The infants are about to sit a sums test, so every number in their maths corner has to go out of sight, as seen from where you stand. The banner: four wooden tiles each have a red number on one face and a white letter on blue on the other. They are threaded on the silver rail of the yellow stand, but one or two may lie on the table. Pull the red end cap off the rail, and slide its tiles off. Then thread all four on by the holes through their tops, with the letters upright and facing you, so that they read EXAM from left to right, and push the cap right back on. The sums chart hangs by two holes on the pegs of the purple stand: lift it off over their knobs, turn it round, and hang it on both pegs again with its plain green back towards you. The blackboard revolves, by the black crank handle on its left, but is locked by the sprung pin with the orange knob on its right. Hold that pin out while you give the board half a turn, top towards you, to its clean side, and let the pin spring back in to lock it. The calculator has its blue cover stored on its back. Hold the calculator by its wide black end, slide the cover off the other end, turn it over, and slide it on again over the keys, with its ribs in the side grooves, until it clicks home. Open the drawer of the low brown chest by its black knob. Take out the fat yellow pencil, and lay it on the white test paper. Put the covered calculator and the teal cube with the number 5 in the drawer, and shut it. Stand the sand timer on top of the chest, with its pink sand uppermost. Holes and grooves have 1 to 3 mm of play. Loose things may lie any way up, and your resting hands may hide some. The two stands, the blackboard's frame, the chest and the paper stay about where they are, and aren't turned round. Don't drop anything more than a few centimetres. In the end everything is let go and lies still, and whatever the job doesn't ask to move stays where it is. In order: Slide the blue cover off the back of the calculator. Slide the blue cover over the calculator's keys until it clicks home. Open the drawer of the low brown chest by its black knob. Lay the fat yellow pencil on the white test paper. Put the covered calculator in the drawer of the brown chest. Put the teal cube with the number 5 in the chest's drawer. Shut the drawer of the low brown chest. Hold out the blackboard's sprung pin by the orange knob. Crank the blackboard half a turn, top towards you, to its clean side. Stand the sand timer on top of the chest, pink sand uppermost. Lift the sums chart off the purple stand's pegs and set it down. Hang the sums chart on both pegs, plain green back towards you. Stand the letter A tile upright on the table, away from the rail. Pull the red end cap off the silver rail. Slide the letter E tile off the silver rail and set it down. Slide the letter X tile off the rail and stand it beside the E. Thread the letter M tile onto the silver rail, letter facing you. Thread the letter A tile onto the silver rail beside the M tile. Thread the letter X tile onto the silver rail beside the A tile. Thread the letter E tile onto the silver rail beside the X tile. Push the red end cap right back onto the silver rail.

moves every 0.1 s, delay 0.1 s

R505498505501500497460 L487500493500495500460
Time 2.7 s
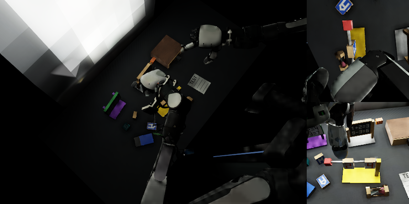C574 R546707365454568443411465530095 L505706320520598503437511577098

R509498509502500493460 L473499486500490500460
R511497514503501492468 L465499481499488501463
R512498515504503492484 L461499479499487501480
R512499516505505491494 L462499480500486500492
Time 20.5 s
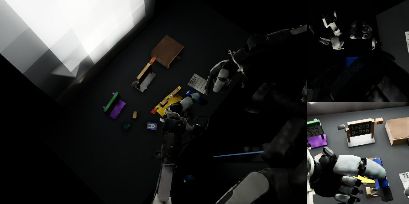C574 R562708321414493449484598513058 L541706315566506575480598510045

R487497487 L508497503
R487497488 L504499501
R492497492 L502499501
R495499493 L502499501
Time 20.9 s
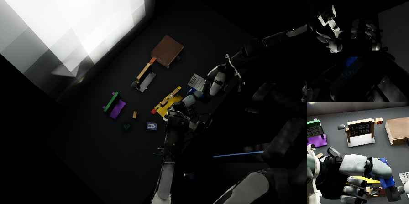C574 R558707317413491452484598510058 L543705316564505576482598508045

R494499495 L502499501
R493499494 L502499501
R493498494
R493498495
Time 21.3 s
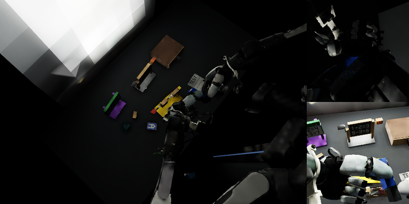C574 R555707315413491451484598510058 L543705316564505576483598508045

R493499495
R495499497
R498499498
hold
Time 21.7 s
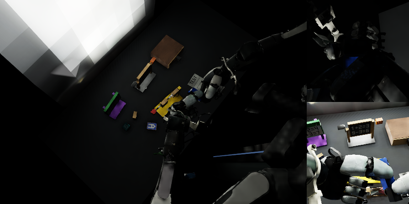C574 R553706314413491451484598509058 L543705316565505576483598509045

hold
hold
R500500499500500501460
R500500499500500501460
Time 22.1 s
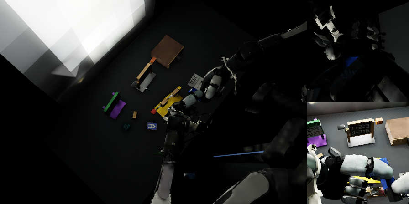C574 R553706314413490451484598510050 L543705316565505576483598509045

R501500499500500500460
R502500499500500500460
R502500499500500500460
R502500498500500500460
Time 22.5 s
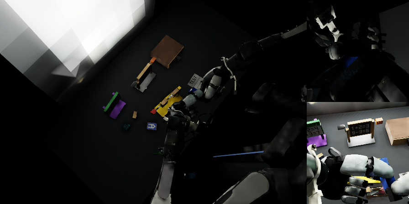C574 R553706314414490451483598510045 L543705316564504576483598509045

R502500498
R502500498
R501500498
hold
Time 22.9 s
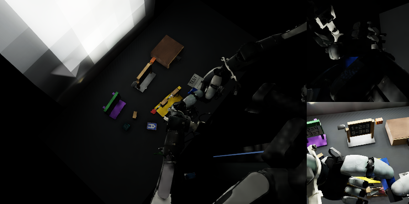C574 R554706314413490451483598510045 L544705316565504576483598509045

hold
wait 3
L496499502
L493498504
L484497509
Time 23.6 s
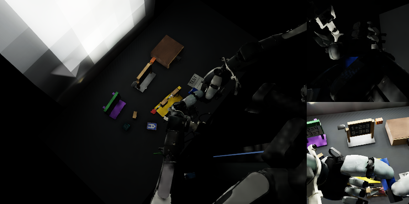C574 R554706314413490451483598510045 L544705316565504576483598509045

L478495513
L472494517
L473494516
L475494516
